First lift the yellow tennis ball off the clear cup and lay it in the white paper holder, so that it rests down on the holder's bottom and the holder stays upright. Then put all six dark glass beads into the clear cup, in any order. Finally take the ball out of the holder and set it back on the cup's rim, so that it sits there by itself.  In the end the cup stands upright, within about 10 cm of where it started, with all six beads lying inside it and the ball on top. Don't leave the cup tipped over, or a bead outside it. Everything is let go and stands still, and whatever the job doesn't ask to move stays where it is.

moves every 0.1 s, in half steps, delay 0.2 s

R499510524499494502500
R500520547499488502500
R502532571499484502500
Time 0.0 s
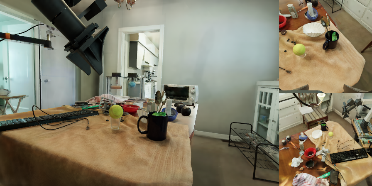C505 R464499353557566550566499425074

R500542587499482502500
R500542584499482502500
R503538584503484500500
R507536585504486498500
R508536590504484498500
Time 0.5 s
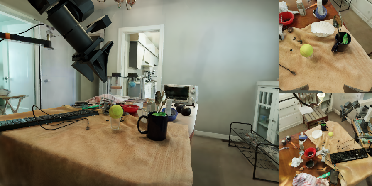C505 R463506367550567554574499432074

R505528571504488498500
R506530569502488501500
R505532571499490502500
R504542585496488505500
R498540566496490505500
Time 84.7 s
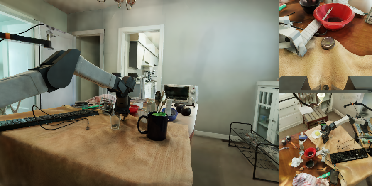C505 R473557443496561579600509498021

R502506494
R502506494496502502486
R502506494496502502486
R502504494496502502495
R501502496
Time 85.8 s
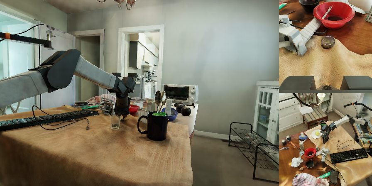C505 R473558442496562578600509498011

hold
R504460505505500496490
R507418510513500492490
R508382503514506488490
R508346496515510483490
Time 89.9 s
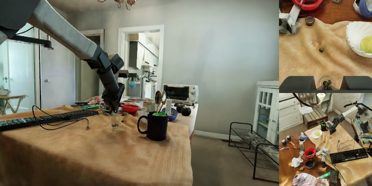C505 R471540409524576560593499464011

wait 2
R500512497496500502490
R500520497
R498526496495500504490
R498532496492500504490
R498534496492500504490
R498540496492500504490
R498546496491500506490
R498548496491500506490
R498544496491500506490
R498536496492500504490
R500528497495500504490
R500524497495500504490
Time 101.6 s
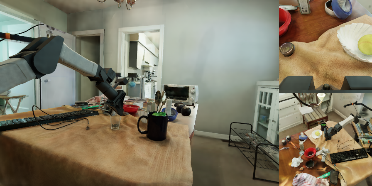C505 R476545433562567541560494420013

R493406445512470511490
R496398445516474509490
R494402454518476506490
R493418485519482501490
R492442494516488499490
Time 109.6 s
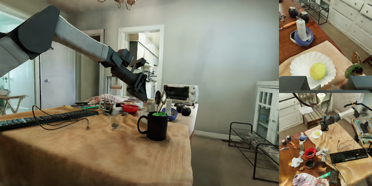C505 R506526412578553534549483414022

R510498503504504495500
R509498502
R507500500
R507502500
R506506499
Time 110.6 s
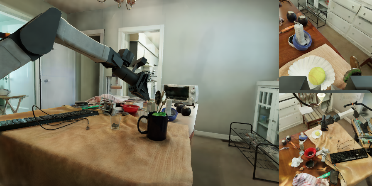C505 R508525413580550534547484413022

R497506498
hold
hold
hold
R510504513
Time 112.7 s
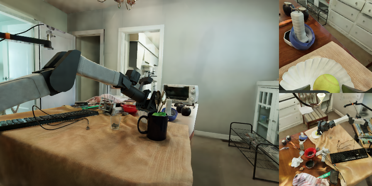C505 R517546423580549534546484413067

R502512501
R500508500
R500508500
R500508500
R500508500
R500508500
R500508500
R500508500
R498508499
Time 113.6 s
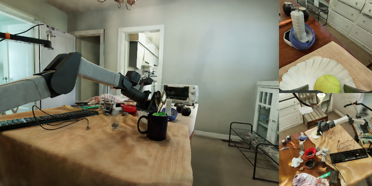C505 R517546424581548534546484413074

R500506497
R500506497
R500506497
R498506499
R498506499
R498506499
R500506497
R498506499
R500504497
R500504497
R497504498
R497504498
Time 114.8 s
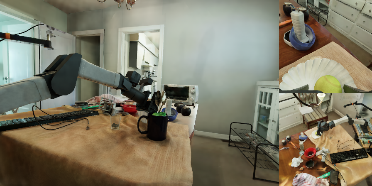C505 R518546424581548534546485413074

R500504497
R500504497
R500504497
R500504497
R500504497
R499508494
R500512493498500503500
R500512493
R500510493
R500510493
R500510493
R500510493
R500510493
R500510493
R500510493
R500510493
R500508493
R500508493
R500508493496500502476
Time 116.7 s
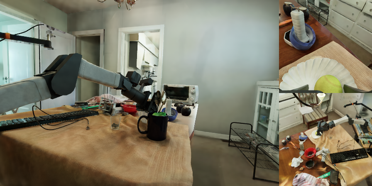C505 R518547424580549534546485413074

R500508493494500501476
R502506494497500500488
R500506497497500500494
R500506497497500500494
R500504497497500500494
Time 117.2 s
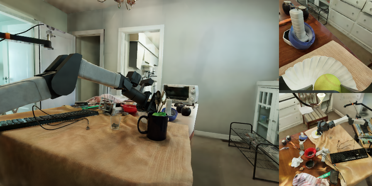C505 R518547424580549534546485413057

R495478504500500497504
R491450508504498495500
R484404515510496490500
R475360524515496486500
R476362522515496486500
R476320532526494482500
R482324534528496479500
R486326539531496478500
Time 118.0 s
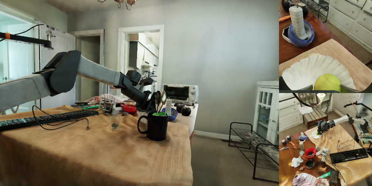C505 R516546421579552532547483413057

R490336544532496477500
R491350543531496478500
R491354543531496478500
R492354544531496478500
R495358541530496480500
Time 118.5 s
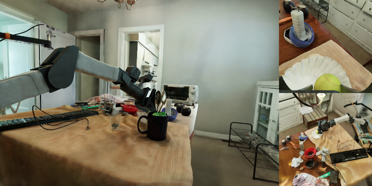C505 R515542421579552533547482414057

R490328540535496476500
R500356530531498481500
R476372512522488491500
R451398496510476503500
R429440482499464514500
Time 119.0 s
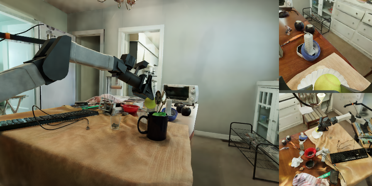C505 R512520427582540541549489414057

R414464481496454519500
R436496492494464518500
R435520487490462520500
R430538481487458525500
R439546478485466524500
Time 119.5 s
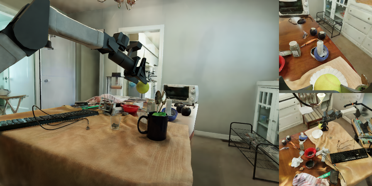C505 R499505423571543556565494424057

R436536472489468522500
R430528471490470520500
R424530461490472520500
R431532466490478517500
R443538470491484516500
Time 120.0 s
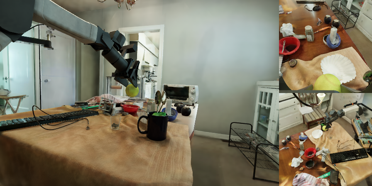C505 R485511417553556564578497438057

R451546476489488514500
R454550481488490513500
R462544487489492512500
R470538490490492510500
R477534491494494508500
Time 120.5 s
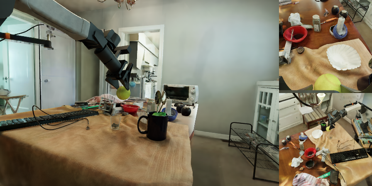C505 R477515412546562563582498443057

R480532490494494508500
R480532490494496508500
R482528494495494506500
R482530494494494508500
R484528495495496506500
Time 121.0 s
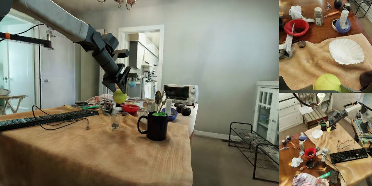C505 R474519411544565562583498444057

R487522498495496506500
R488522496496496505500
R491520496498496506500
R492520497498498506500
R494516498498498506500
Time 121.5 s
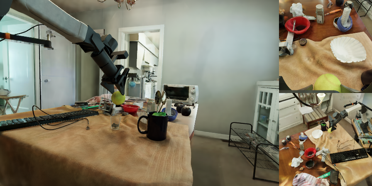C505 R473520410542567561583498444057

R494514498
R494514498
R495514496
R498512496
R500510497
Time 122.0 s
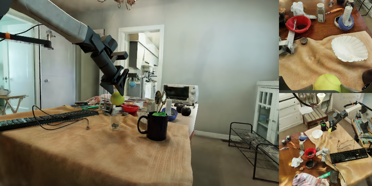C505 R472521411541567562584499445057

R501506498
R501506498
R501506498
R501506498
R501506498
R500504500
R500504500
R500504500
R502504501
hold
hold
R502504501
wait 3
R502526501496500502500
R502542501492500504500
R502544501492500504500
R502546501492500504500
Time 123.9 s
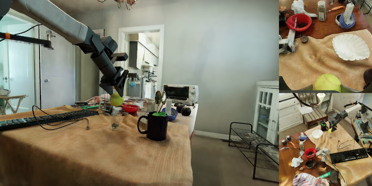C505 R471523410540569561584500446057

R500536500493500502500
R500530500495500504500
R500530500
R500528500496500502500
R500526500496500502500
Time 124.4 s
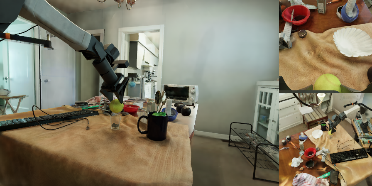C505 R471530410538572558584500446057

R502524501
R502526501496500502500
R502524501
R502518501
R502510501
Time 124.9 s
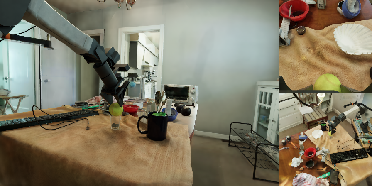C505 R471534410536575556584500446057

R502504501
R502504501
R502504501
R500504503
hold
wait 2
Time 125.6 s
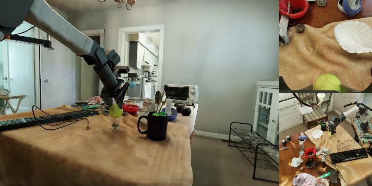C505 R471536410536575555584500446057

hold
hold
R500500500500500500518
R500500500500500500518
R501500498498500499513
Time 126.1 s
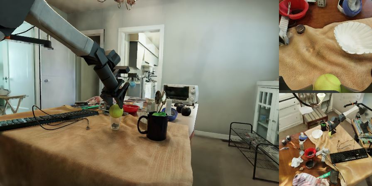C505 R471535410536575556584500446061

R500502497
R500502497
R500502497
R500502497
R500502497
R498488493500500500500
R494472488503500500500
R488450479505500496500
R480426470509500494500
R470392456514500491500
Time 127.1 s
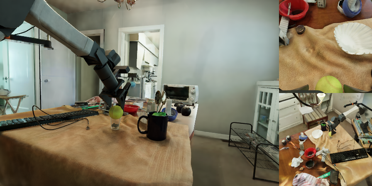C505 R471536410536575556584500446074

R468364446520500487500
R466364442522500487500
R466378442520500487500
R468412449514500491500
R472436457510500493500
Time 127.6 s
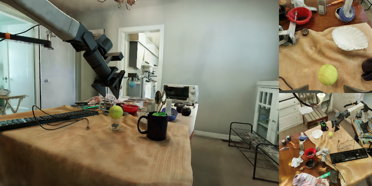C505 R465518400540568562584500446074

R483462470505500496500
R489474482
R493478490
R494480488
R493480490
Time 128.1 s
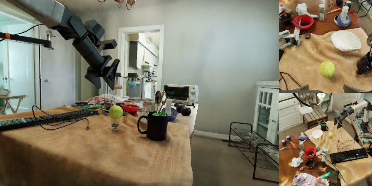C505 R462513396541565564584500446074

R493478490
R494480491
R496482492
R498492496
hold
R500508500
R500506500
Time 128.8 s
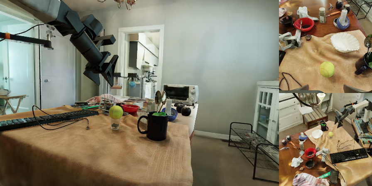C505 R462509395542563565584500446074

R502504501
R502504501
R502504501
R502504501
R502504501
R500504503
R502504501
R502504501
hold
R502504501
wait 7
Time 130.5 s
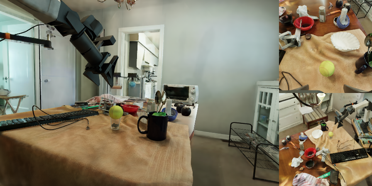C505 R462510395542564564584500446074

hold
hold
hold
hold
hold
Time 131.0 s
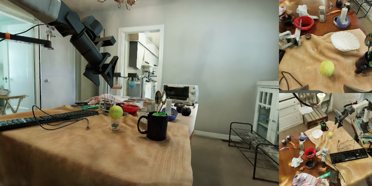C505 R462510395542564564584500446074

hold
hold
hold
hold
hold
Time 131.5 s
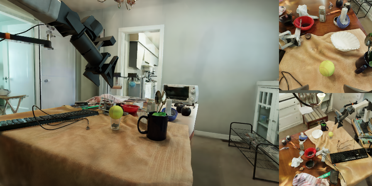C505 R462510395542564564584500446074

done
